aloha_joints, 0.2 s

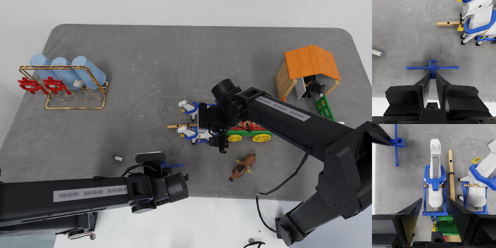R joints 32 101 67 -44 -17 -57, 280 -77 57, 0 35 -94, 100 1 0, 60. L joints -73 85 42 -36 -29 -76, 151 77 40, 51 -2 -86, 9 -99 8, 11. Camera 3 -16 717, 43 3 -90, 3 -100 -2
[-1.272, 1.479, 0.736, -0.625, -0.510, -1.332, 0.12, 0.564, 1.762, 1.178, -0.765, -0.294, -0.997, 0.66]

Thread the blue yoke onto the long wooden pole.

[-1.136, 1.436, 0.763, -0.629, -0.386, -1.317, 0.00, 0.538, 1.720, 1.235, -0.876, -0.302, -0.994, 0.64]
